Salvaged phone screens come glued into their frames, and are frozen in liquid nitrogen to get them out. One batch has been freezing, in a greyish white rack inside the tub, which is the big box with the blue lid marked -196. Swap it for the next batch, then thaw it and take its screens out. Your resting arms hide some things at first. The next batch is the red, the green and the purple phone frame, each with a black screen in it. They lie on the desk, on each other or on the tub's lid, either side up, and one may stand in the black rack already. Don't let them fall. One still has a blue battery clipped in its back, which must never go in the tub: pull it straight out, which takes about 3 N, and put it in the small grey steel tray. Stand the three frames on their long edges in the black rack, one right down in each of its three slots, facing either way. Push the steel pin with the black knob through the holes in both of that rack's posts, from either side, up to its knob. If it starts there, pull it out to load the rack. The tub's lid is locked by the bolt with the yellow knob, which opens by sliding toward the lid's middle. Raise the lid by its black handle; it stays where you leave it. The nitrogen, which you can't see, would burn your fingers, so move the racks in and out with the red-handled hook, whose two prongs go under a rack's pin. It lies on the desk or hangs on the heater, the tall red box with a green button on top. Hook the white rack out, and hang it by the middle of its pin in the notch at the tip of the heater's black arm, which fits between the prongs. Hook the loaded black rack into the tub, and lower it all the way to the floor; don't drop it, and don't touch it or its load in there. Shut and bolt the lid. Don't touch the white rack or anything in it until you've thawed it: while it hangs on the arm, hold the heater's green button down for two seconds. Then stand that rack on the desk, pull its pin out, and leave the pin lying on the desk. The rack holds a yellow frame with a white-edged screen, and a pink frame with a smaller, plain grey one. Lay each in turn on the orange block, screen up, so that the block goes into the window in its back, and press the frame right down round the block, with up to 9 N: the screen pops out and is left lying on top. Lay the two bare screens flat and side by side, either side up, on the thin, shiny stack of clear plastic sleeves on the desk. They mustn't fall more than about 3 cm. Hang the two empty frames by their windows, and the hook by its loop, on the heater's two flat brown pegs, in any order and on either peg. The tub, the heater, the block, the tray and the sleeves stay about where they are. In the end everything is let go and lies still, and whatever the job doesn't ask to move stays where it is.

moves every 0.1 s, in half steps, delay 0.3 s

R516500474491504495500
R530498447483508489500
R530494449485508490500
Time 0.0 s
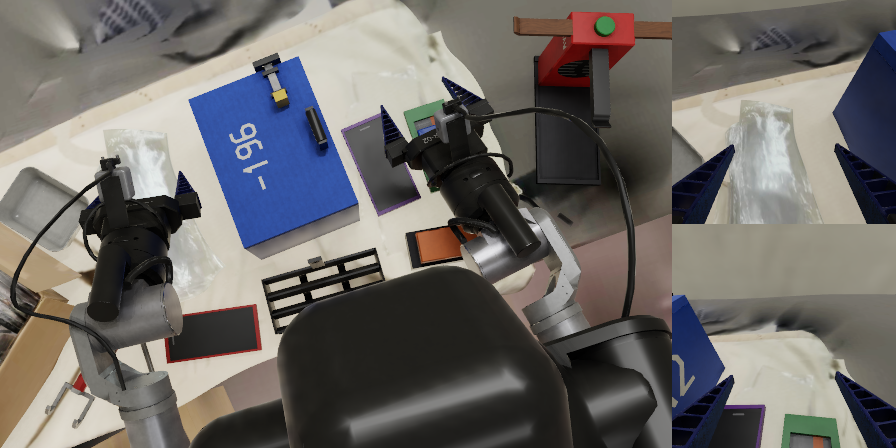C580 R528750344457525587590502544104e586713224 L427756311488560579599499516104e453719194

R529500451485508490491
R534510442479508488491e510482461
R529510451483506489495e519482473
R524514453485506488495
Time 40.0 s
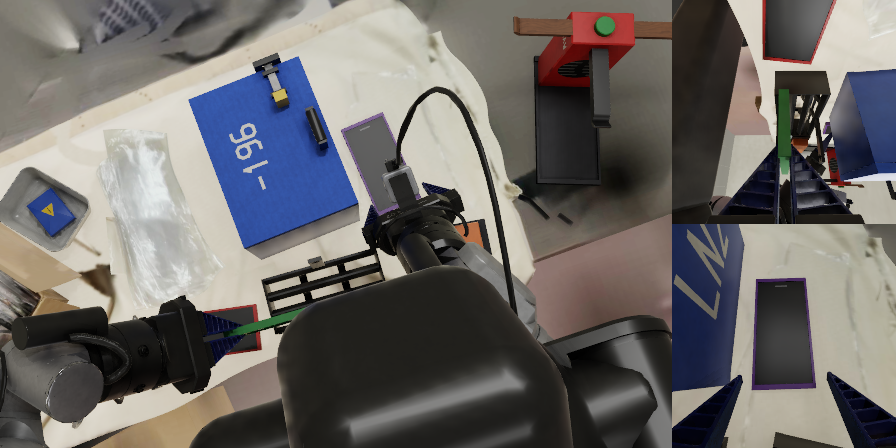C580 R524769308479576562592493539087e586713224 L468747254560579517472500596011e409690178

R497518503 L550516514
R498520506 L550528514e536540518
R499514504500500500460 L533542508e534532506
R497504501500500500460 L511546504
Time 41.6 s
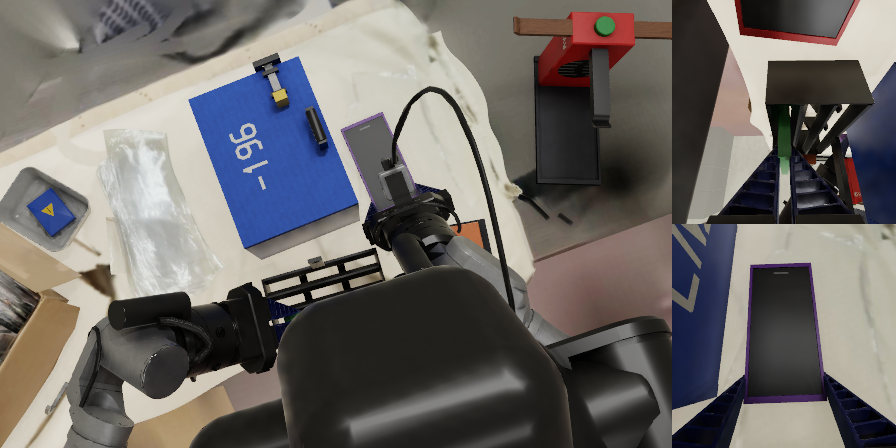C580 R523776310479576561592493539076e588714230 L486763259560578517472500596011e420704185

L498506499
Re507498509
Re507498509
hold
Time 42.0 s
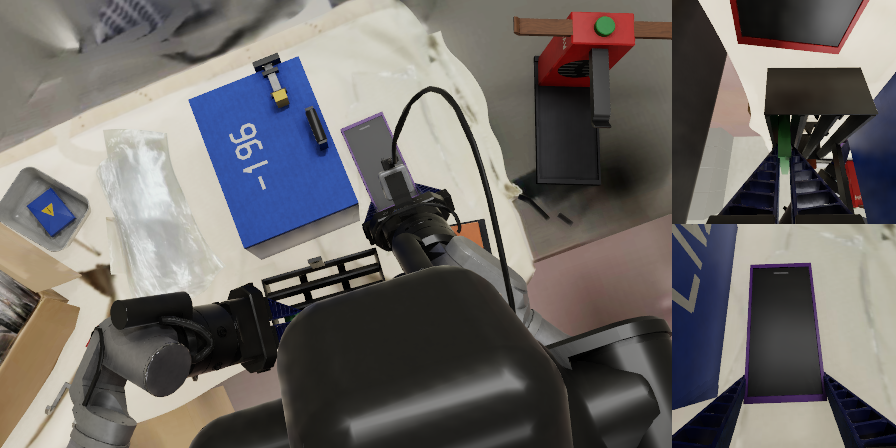C580 R523776310479576562592493539076e588714230 L487765259560578517472500596011e420705185

R501502496
hold
hold
hold
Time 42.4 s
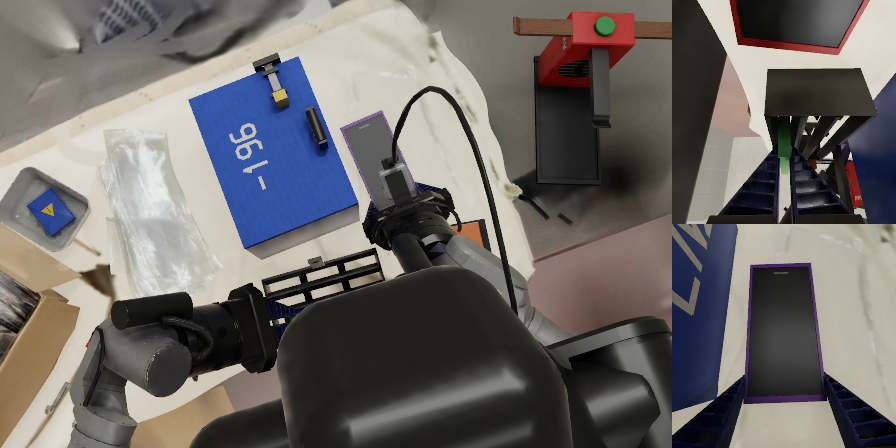C580 R523776310479576562592493539076e589713232 L486765259560578517472500596011e420705185

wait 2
R501472498 L499500502503500499514
R500442500 L499500502503500499507
R496452505
R505454517500494506490
R516444521496490511490
R519436530500492513490
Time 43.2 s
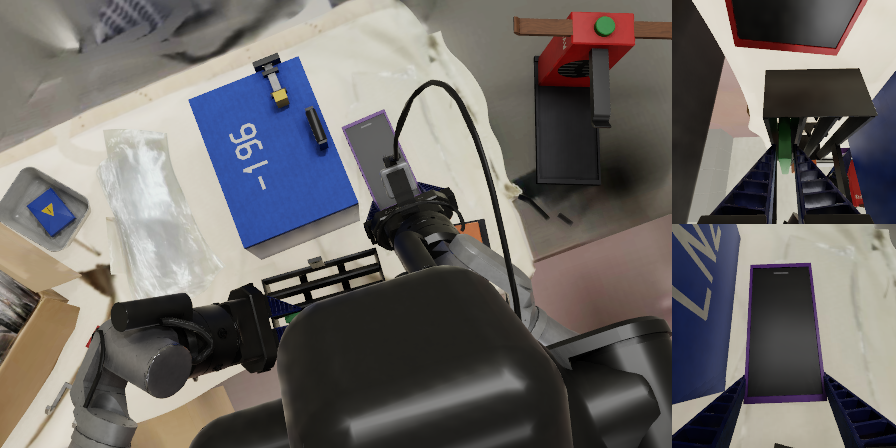C580 R524770310479576561592493539076e591713232 L486766259560578518473499596019e421705185

R502424535496486516490 L481460493
R491408541490478520490 L464420487
R482390553492478523490 L451416512511506500500
R479392552492480523490 L451428533522512498500
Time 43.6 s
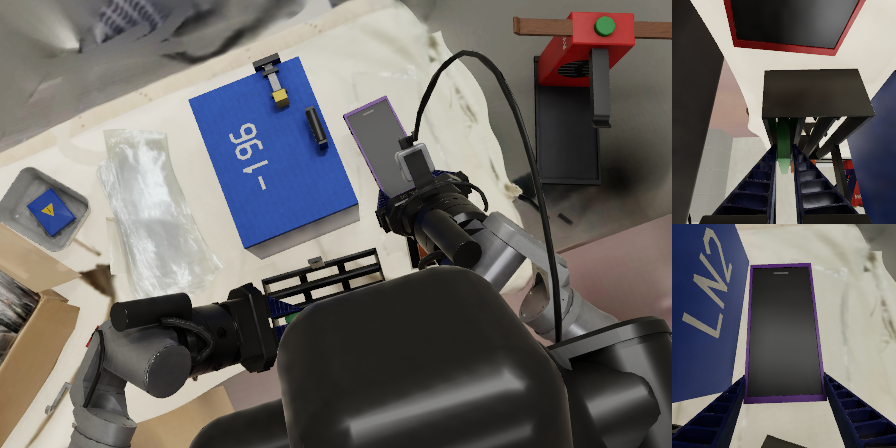C580 R525760312469577556589503546076e598709238 L486764259560578518472499596018e420704184

R472392547492480523490 L445438550529516496504
R474396548490480520490 L443442556531516497500
R467408537489478519490 L440446559531514497506
R464418529487480517490 L444444558532516495500e489496524
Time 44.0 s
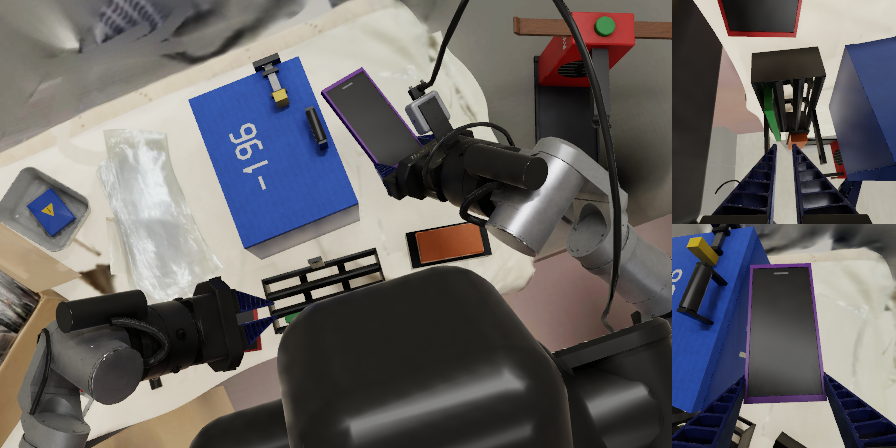C580 R520739319447575541578523559076e605701255 L476749262563575522479489597018e412697184

R457434512484480513490 L442446558531516497505
R452442502485480512490 L442444558532516495500
R453462489484482509490 L449448551527514495500
R453476478485482507490 L455454547523510496500
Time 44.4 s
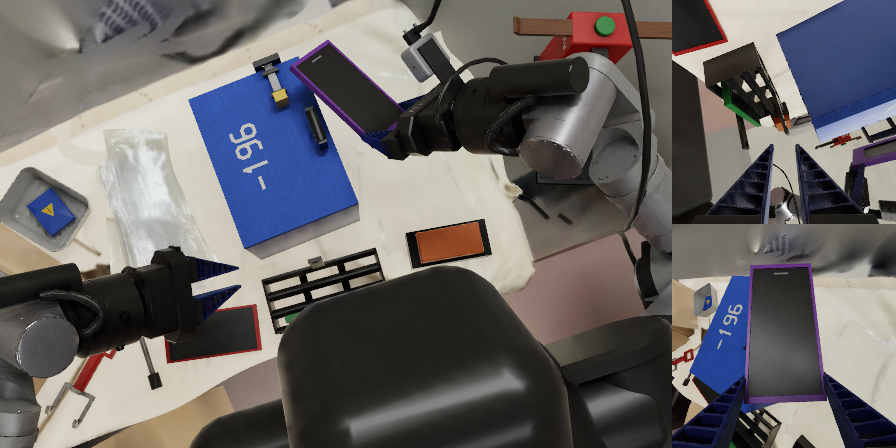C580 R513722324432570523563539567076e604695271 L465737273568567530491467594025e408694188

R459484478488484504490 L465462536518510496500
R457490471487484501490 L463462535518510496505
R451496460485482501490 L461458541523512496505
R454498464487484501490 L465462538520510497500
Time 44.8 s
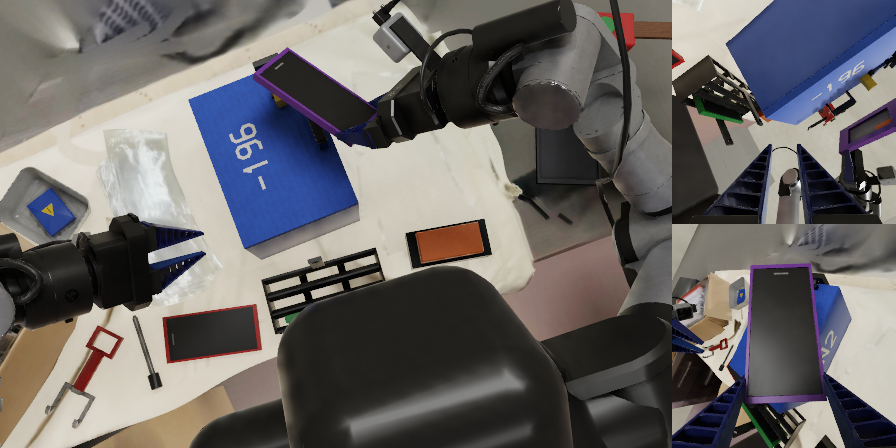C580 R504715320427568506551550570076e597692281 L455727283573558535499449586027e406693195

R454504462487486501490 L468464535518510496500
R452510452485484499490 L467460537521512495500
R452510450484484496490 L467460537518510496500
R468504471490490498490 L480474525511506498500
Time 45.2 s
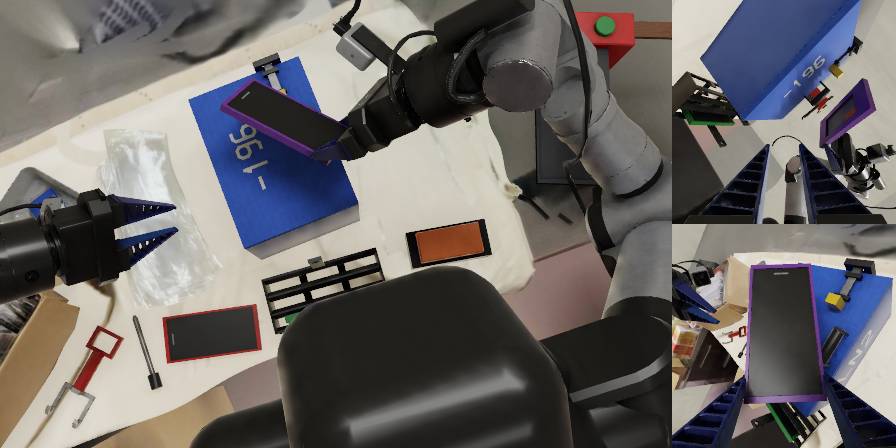C580 R495714313426567490543557570076e589692286 L447720290577551537505437577032e404692203

R474504478494492500490 L495488509
R476506474492492499490 L500496500
R476504474492492499490 L503496499
R479504482494494500490 L503496499
